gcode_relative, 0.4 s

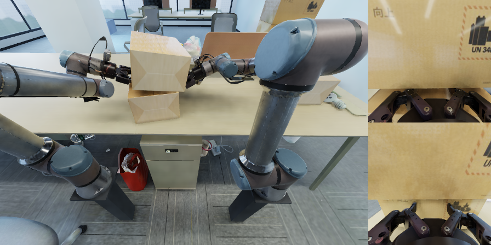R 451 38 124, -20 90 -38, 98 21 0, 87. L 405 226 180, 21 -90 -38, -97 -23 1, 88. Camera -278 -18 514, 72 1 -69, 1 -100 0

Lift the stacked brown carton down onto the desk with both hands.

T1 G91 G1 X0.0 Y0.0 Z5.0 A0.0 B0.0 C0.0 S87.6
T2 G91 G1 X1.3 Y-4.7 Z-0.5
